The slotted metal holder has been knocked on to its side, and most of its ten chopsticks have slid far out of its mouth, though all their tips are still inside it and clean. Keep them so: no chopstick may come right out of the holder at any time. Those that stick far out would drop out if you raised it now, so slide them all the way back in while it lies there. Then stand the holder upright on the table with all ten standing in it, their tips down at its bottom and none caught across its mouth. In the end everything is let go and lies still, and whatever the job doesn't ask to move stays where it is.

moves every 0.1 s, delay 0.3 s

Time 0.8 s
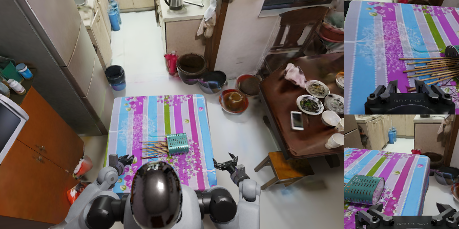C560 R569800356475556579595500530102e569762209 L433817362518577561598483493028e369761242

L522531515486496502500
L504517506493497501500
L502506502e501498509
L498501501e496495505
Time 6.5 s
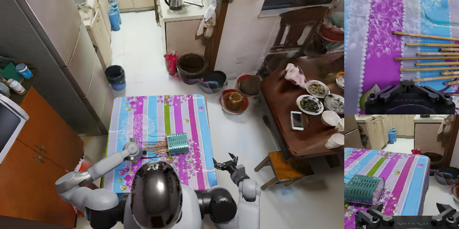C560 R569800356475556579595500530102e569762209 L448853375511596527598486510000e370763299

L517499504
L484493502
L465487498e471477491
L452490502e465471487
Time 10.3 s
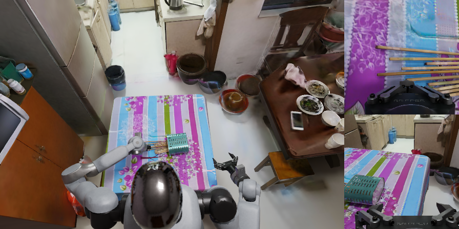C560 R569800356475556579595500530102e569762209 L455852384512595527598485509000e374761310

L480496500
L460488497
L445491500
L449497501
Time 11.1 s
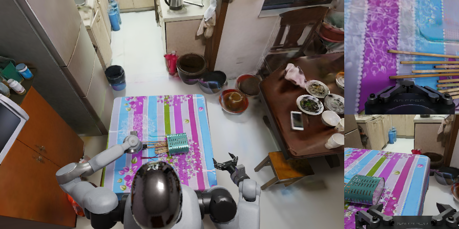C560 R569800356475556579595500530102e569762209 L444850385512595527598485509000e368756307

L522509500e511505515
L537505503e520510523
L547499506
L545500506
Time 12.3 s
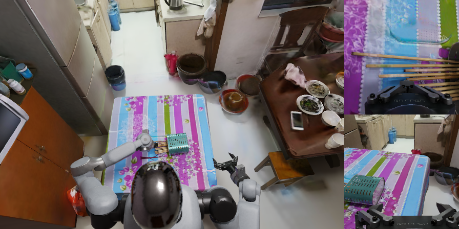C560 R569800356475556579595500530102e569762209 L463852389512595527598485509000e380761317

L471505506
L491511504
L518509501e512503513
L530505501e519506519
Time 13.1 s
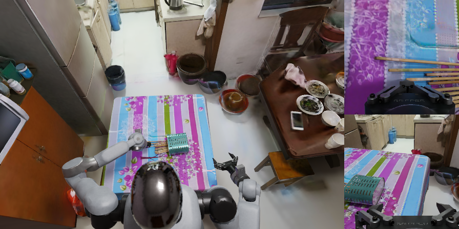C560 R569800356475556579595500530102e569762209 L454852390512595527598485509000e375757316

L481495501
L460489498
L451491505
L463496508
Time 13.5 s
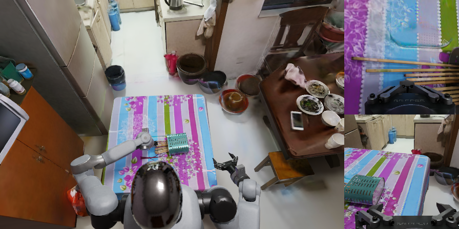C560 R569800356475556579595500530102e569762209 L463852391512595527598485509000e380759320

L464500511
L458501513
L474500509
L489500504e496493501
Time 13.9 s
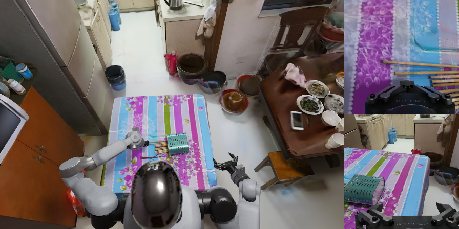C560 R569800356475556579595500530102e569762209 L447850391513595527598484509000e371754314

Le500495504
L498500501
L498500501
hold
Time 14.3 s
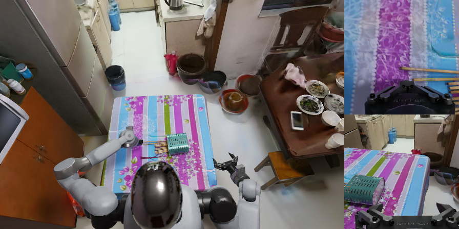C560 R569800356475556579595500530102e569762209 L439850394512595527598485510000e368750312

hold
L500505501
L502510501
L517509501
L530506500
L538502501e520506520
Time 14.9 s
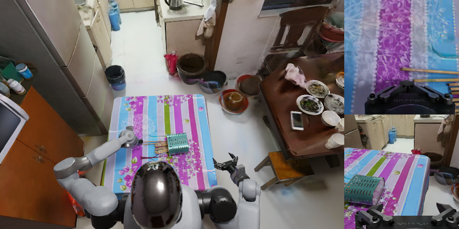C560 R569800356475556579595500530102e569762209 L439851394512595528598485510000e369750313

L535501502e521505520
L534500504
L535501502
L525501502
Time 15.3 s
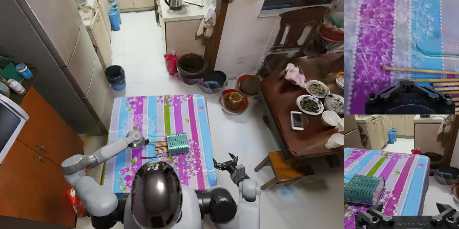C560 R569800356475556579595500530102e569762209 L450853395512595528598485510000e375754318

L514501502
L483495500
L461488497
L445491504
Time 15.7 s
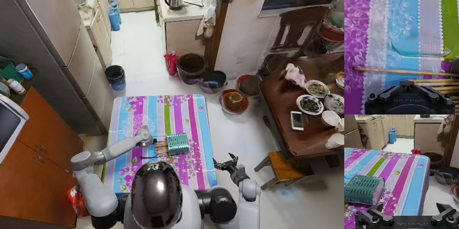C560 R569800356475556579595500530102e569762209 L462852396512595528598485509000e381756323

L450496510
L445500513
L441501515
L465506509
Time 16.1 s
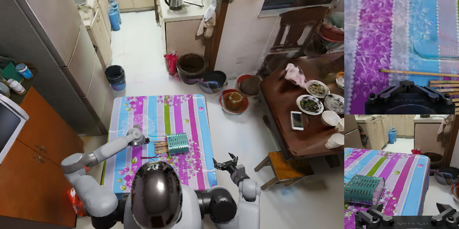C560 R569800356475556579595500530102e569762209 L447850396512595527598485509000e373751318

L490511504
L525508498e512501515
L540505496e518504520
L551500498
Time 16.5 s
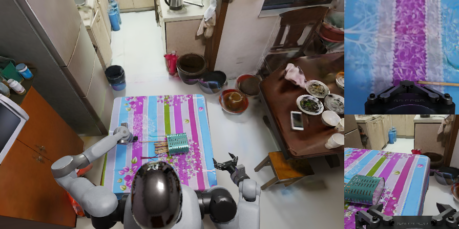C560 R569800356475556579595500530102e569762209 L430851400512595528598485510000e367747314

L551500497
L550500496
L550500496
L534501498
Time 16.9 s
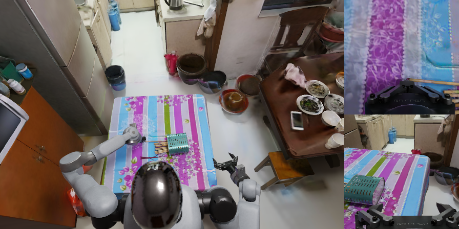C560 R569800356475556579595500530102e569762209 L445853400511595528598485510000e374749321

L516501499
L503484485
L506465468
L519461456
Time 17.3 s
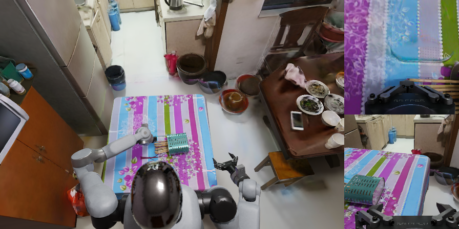C560 R569800356475556579595500530102e569762209 L462852400512595528598485509000e382753326

L531468450
L530480454
L523487464
L512494480
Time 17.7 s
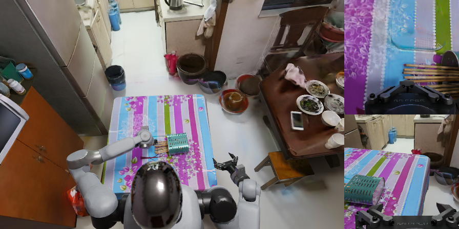C560 R569800356475556579595500530102e569762209 L465841388510595528598486511000e379752325

L506498491
L501501497
L500501498
L500501498
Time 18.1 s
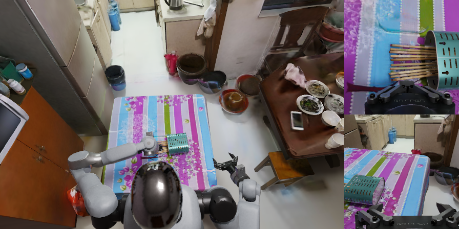C560 R569800356475556579595500530102e569762209 L473836377512595528598485510000e380753324

L500501498
hold
hold
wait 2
L502499503500500495514
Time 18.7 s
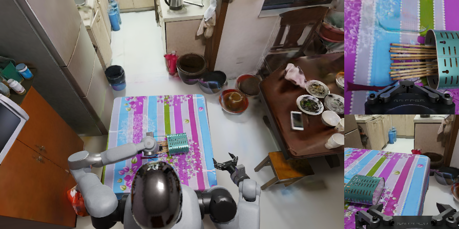C560 R569800356475556579595500530102e569762209 L473836377512595528598485510000e379753324

L503498506501500490506
L502497510502499485507
L505497512502499480500
L503497512502499479506
L501498513502499479505
L502499513501499479508
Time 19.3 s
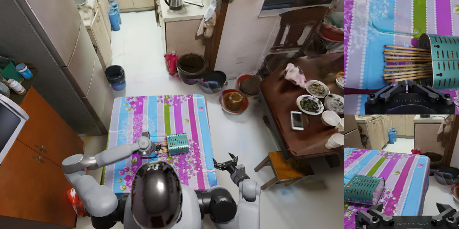C560 R569800356475556579595500530102e569762209 L475836379528591529594468509006e373752318

L500500513501498480506
L500501513502498480508e492508478
L500502511502499480506e496512480
L499504510501498480508
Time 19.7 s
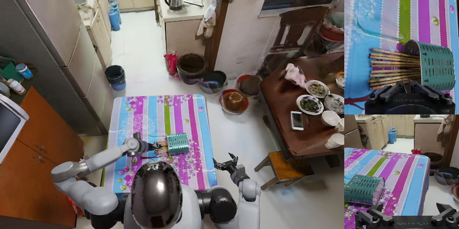C560 R569800356475556579595500530102e569762209 L478834383555577532579439508013e365751307

L498503512501498479506
L499505510501498479507
L499506510501498480505
L500507508501498480500
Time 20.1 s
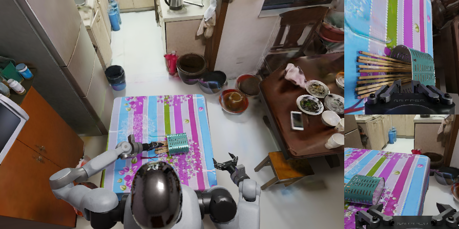C560 R569800356475556579595500530102e569762209 L481832386576555535557418505022e364755300

L499507509501498480500
L498509508501499480500
L498509508502498480500
L497511506501498485500
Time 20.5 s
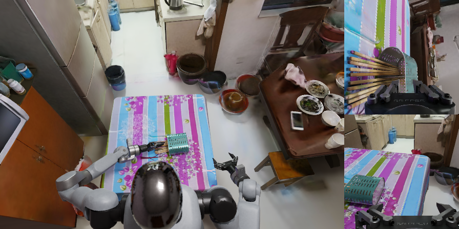C560 R569800356475556579595500530102e569762209 L483832389589527537528404503028e370763300

L497512503500499490500
L496506504500499495500
L497505503
L497502502
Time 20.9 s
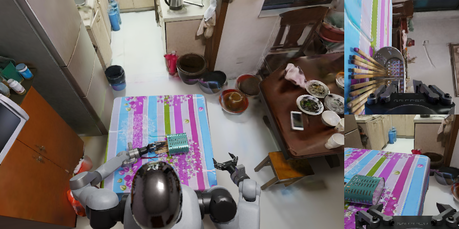C560 R569800356475556579595500530102e569762209 L485833390592501539502400500028e380772302

Le499497504
hold
L499499502
L498499502
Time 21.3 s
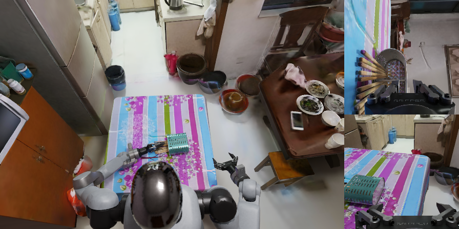C560 R569800356475556579595500530102e569762209 L484834391592499539499400500028e382774303

hold
hold
hold
hold
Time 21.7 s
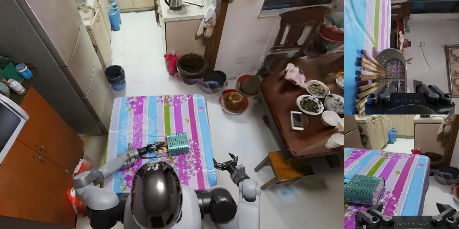C560 R569800356475556579595500530102e569762209 L484834391592499539499400500028e382773303

hold
L515500507500500500491
L531500513500500500491
L534498512500500500490
L523499510500500500495
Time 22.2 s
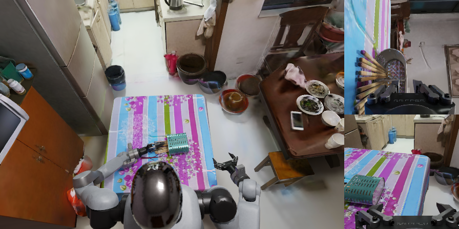C560 R569800356475556579595500530102e569762209 L484835391592499539499400500027e383773304

L509501506500500500481
L504500502500500500483
L500501500500500501491
hold
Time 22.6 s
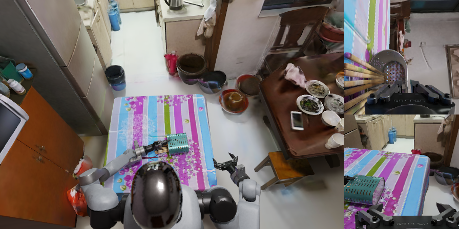C560 R569800356475556579595500530102e569762209 L494834396592499539499400500013e388776308

hold
hold
hold
hold
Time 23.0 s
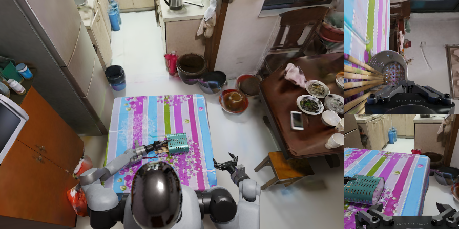C560 R569800356475556579595500530102e569762209 L495834396592499539500400500002e388775308

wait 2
L502493500499501504499
L503486500499502509499
L506477500499504514499
L509472500499505517499
L512472499500506518498
L514474498500506518499
L516476497500506517499
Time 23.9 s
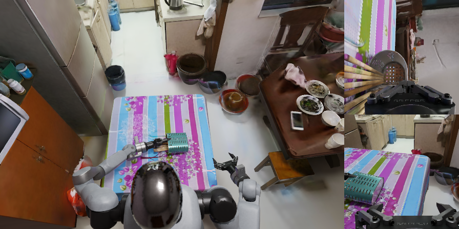C560 R569800356475556579595500530102e569762209 L495830397592516537516401503002e381769308

L515477497501506517499e496475522
L516479498501505517499e501476525
L516480499502505517499
L518483497502506517499
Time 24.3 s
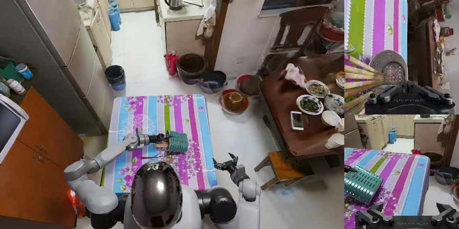C560 R569800356475556579595500530102e569762209 L498824398586540531541409503002e375761312

L518485497502506517499
L517487497502506517499
L517489497502506517499
L517492497502506518499
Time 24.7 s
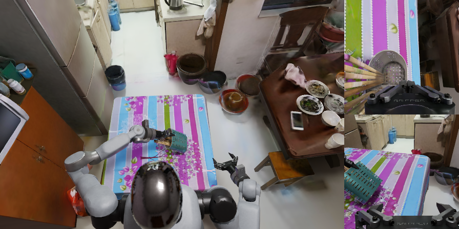C560 R569800356475556579595500530102e569762209 L502820398572565525567426500002e378752323

L516494498502505518499e534480533
L515497499503505518499e536480531
L512500500504505519499
L513503498503505518499
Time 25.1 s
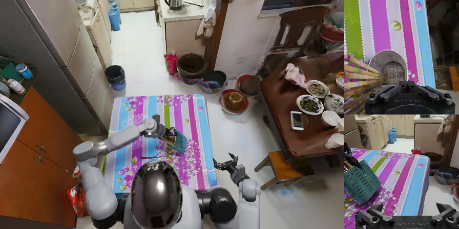C560 R569800356475556579595500530102e569762209 L507818397553582521585447493002e389747335

L513504499503504518499
L511508499504504518499
L511511499505505518499
L508511499504504515499
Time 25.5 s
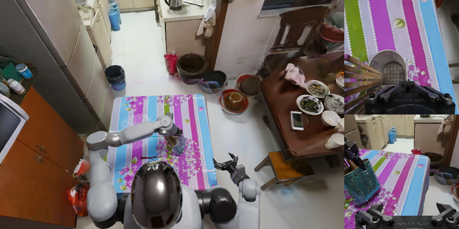C560 R569800356475556579595500530102e569762209 L511819396530593521595473486002e405740347

L506508501503502511499e533483509
L502506502501501505499e517482507
L501504503
L499503502
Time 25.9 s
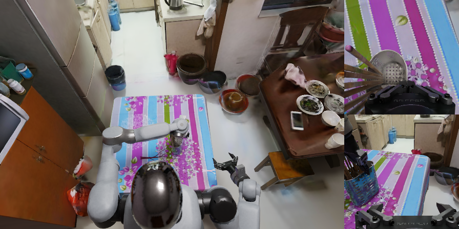C560 R569800356475556579595500530102e569762209 L515823395509597525598496480002e421737352

L501502501
hold
Le502495501
Le502495501
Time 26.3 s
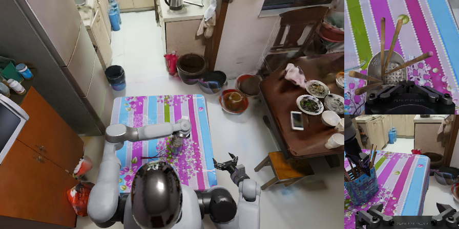C560 R569800356475556579595500530102e569762209 L515825395506597525598499479002e425733354

hold
hold
hold
hold
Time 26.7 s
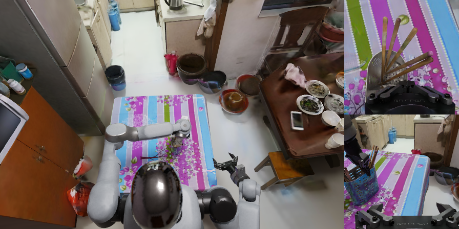C560 R569800356475556579595500530102e569762209 L515825396506597525598499479002e425733354

L501500499500500500517
L500500499500500500517
L500500500500500500514
hold
hold
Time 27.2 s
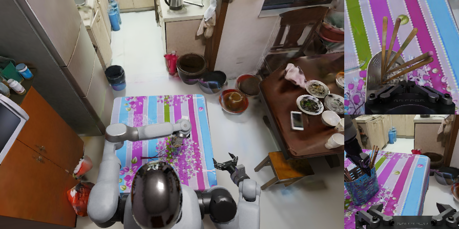C560 R569800356475556579595500530102e569762209 L515825396506597525598499479009e425732354

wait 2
L499486499
L499472498
L501459498502500499500
L501456496503500498500
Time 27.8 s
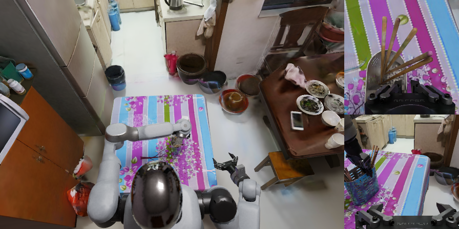C560 R569800356475556579595500530102e569762209 L515824395506597525598499479018e425732354

L501451495505501496512
L500448495507501495512
L495450487507501495540
L490454479507501495540
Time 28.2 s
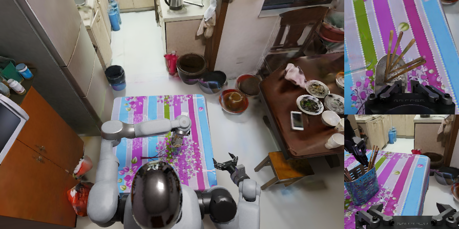C560 R569800356475556579595500530102e569762209 L515809395507596528598498480019e421725355

L493474484504501497532
L500491492502502499514e494490499
L501500498500501500505e500493500
hold
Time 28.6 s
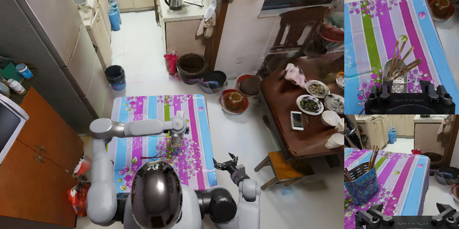C560 R569800356475556579595500530102e569762209 L512791391513592537598494480060e412718354

hold
hold
hold
hold
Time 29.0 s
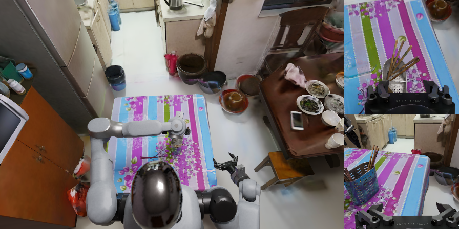C560 R569800356475556579595500530102e569762209 L512790390514592537598494479069e411716354

hold
hold
hold
hold
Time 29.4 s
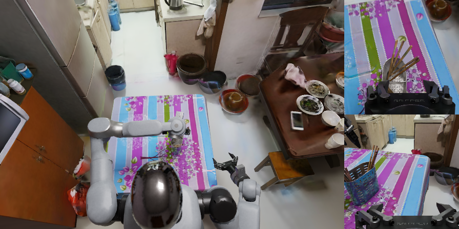C560 R569800356475556579595500530102e569762209 L512790390514592537598494479070e411716354

hold
hold
hold
hold
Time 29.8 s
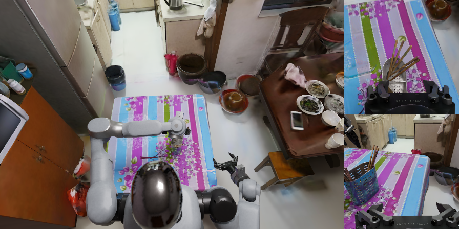C560 R569800356475556579595500530102e569762209 L512790390514592537598494479070e411716354

hold
hold
hold
hold
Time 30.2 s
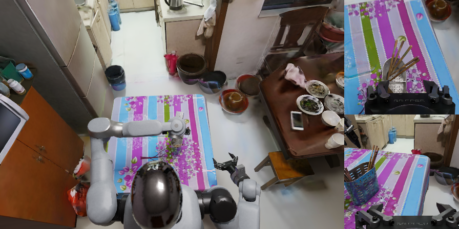C560 R569800356475556579595500530102e569762209 L512790390514592537598494479070e411716354

done
